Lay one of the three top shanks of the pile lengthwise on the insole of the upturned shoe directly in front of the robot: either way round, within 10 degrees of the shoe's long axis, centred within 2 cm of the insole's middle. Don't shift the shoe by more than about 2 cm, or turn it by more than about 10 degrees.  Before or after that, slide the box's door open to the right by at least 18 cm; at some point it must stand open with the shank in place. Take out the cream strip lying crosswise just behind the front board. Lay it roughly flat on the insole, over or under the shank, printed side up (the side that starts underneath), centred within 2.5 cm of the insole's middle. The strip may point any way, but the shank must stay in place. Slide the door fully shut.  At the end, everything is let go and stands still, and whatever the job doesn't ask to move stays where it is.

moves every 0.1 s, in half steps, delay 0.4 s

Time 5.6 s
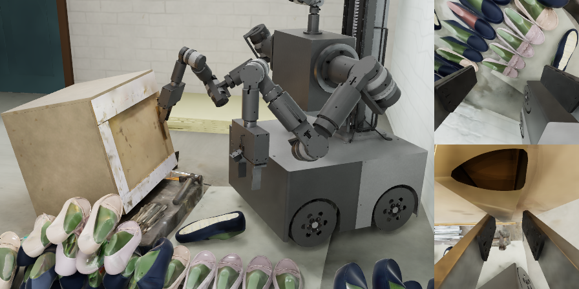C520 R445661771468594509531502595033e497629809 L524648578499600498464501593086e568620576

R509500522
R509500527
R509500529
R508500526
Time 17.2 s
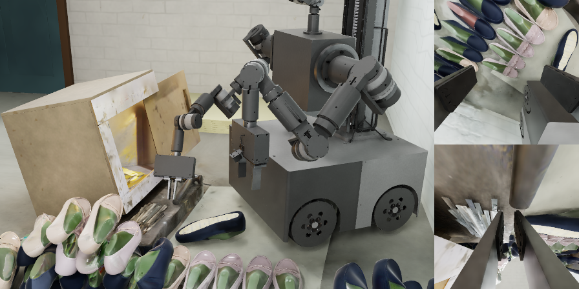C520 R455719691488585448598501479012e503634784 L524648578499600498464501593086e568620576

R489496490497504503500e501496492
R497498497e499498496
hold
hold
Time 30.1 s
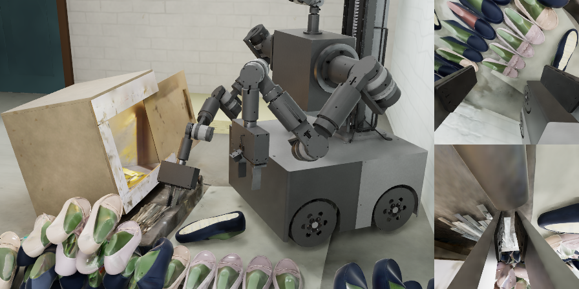C520 R457724688476588460586500449014e506634775 L524648578499600498464501593086e568620576

R498500495
R497500497
R499500497500500500486
R500500500500500500486
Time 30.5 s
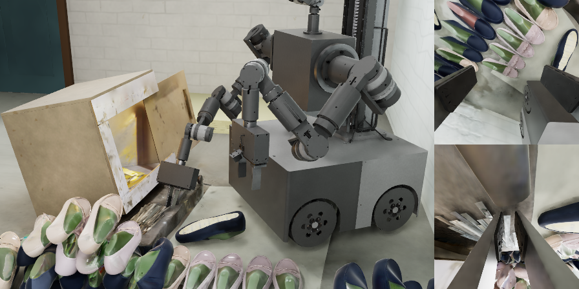C520 R456724687476588460586500449014e507633774 L524648578499600498464501593086e568620576

R500500500500500500494e494492500
R500500500500500500494e494492500
R497498501500500500494
hold
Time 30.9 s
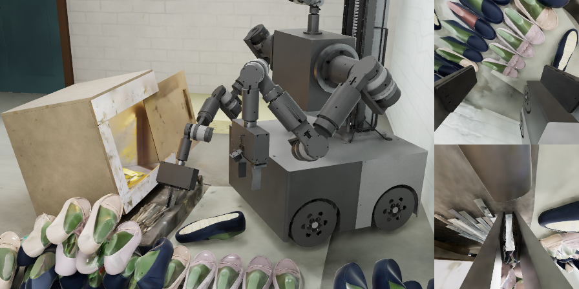C520 R456724686476588460586500449007e507633773 L524648578499600498464501593086e568620576

hold
hold
hold
hold
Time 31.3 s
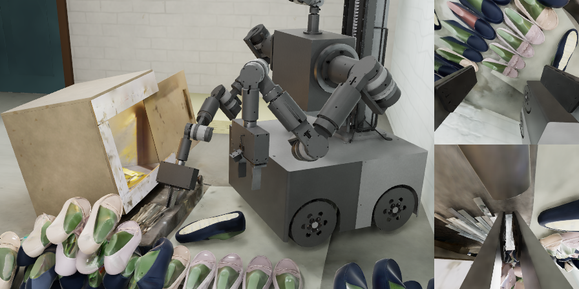C520 R456724686476588459586500449007e506632773 L524648578499600498464501593086e568620576

hold
R500484500
R501466498
R509444499
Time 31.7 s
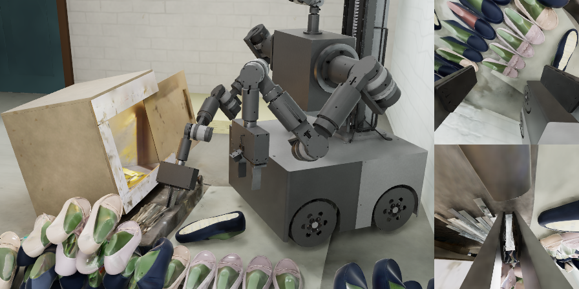C520 R456724687476588459586500449007e506632774 L524648578499600498464501593086e568620576

R515426499
R520418499
R521414501
R512452502
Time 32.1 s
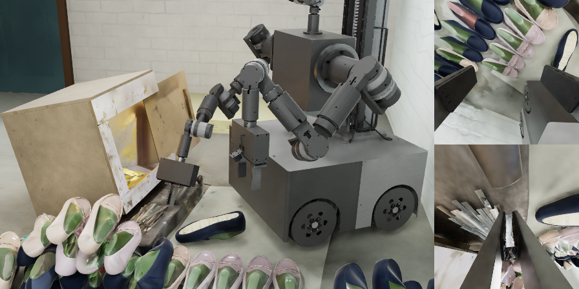C520 R457717686477588459586499449007e503631777 L524648578499600498464501593086e568620576

R502490501
hold
hold
hold
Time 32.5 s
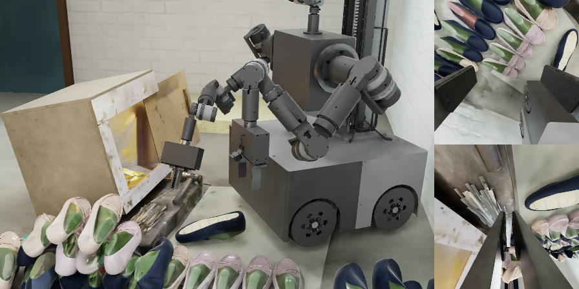C520 R460701685476588459586500450007e499628782 L524648578499600498464501593086e568620576

R507500498499500497494e500500500
R526502488493500489494e504506501
R550502473487500478494e509512505
R574496461479502469494e512518509
R590484450471502462494e517524512
R599470442465504456494e522530516
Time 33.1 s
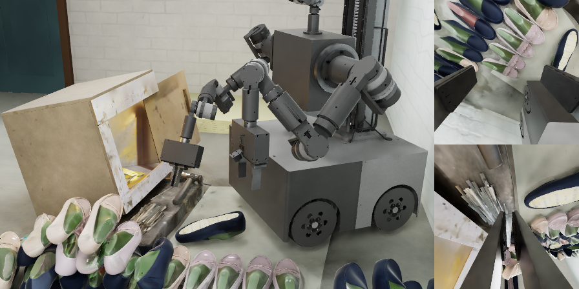C520 R463701685479588457586496449007e499629783 L524648578499600498464501593086e568620576

R601450438460508452494e526532518
R593428438457510448494e529534519
R577408440454514445494e533534520
R554390449450518444494e534534523
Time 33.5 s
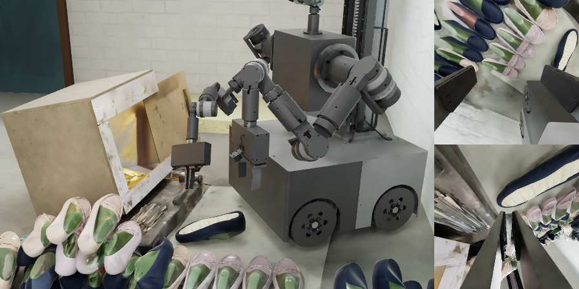C520 R481698674502580440579462452007e503634785 L524648578499600498464501593086e568620576

R531378460449522446494e538534524
R502374475451526446494e541534523
R477376492452528449494e541532521
R457384508456528450494e541528521
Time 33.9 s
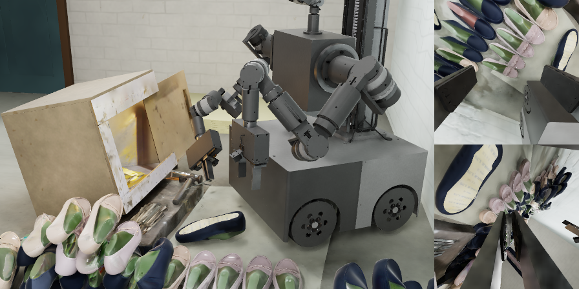C520 R498678661522548415550420468007e509641789 L524648578499600498464501593086e568620576

R441398523459528453494e539526521
R430414534464530457494e539522521
R428434542471528462494e536520517
R433450544475524468494e531516515
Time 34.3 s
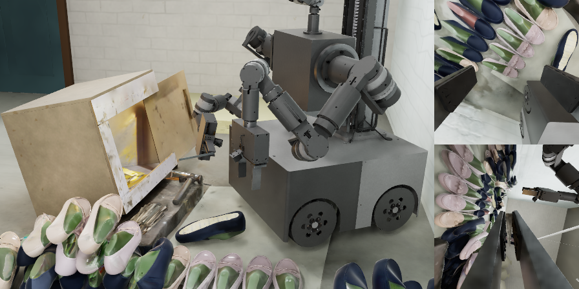C520 R494651659513506401509401495007e518648794 L524648578499600498464501593086e568620576

R443464539479520475494e524512511
R459478532485514482494e518508509
R476490519493508489494e511504504
R492496505e504502501
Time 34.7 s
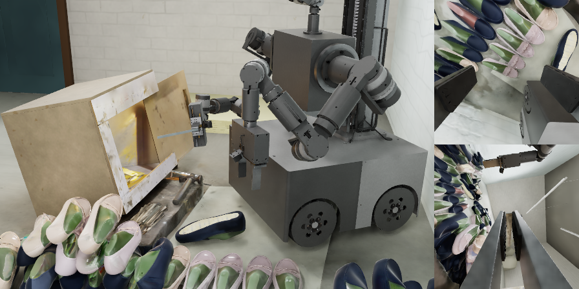C520 R479635667490482402482404520007e525652798 L524648578499600498464501593086e568620576

hold
hold
hold
hold
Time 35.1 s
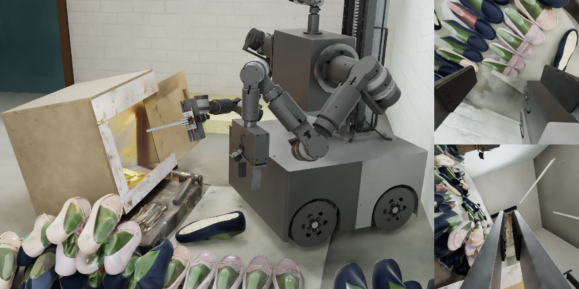C520 R473632672481476405476407528007e528653799 L524648578499600498464501593086e568620576

L496502505e499502502
L481508517505500504500e499504504
L463514531509500510500e499508508
L449518548512500515500e498510512
L436520564515498516500e496514516
L427520578521498518500e495514519
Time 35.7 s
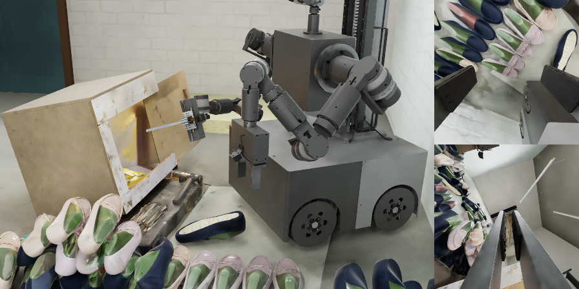C520 R473632672481476405476407528007e528653799 L522648579498600500465499594086e568621577

L419518590524498521500e496518522
L415516601528496523500e495518526
L413510613532494524500e496520528
L413500618534494523500e496518528
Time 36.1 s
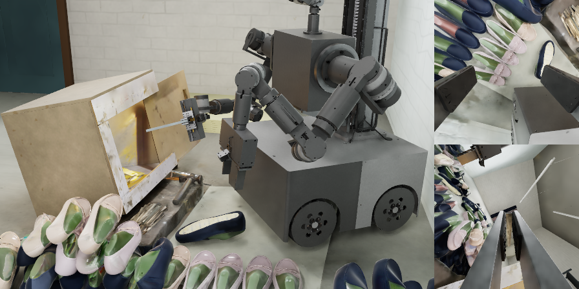C520 R473632672481476405476407528007e528653799 L508652593485598512465483592086e567623580

L416490621535494521500e494518530
L421482620537492522500e495518532
L426474618539490521500e499520532
L434468612540490519500e497518531
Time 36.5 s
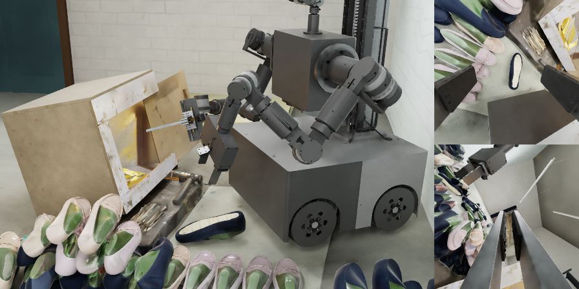C520 R473631672481476405476407528007e528653799 L489654617467588533466456583086e567627585

L441462604539490516500e498516529
L450460592538490514500e498514529
L456458580534492512500e499512527
L463460567531492509500e498510523
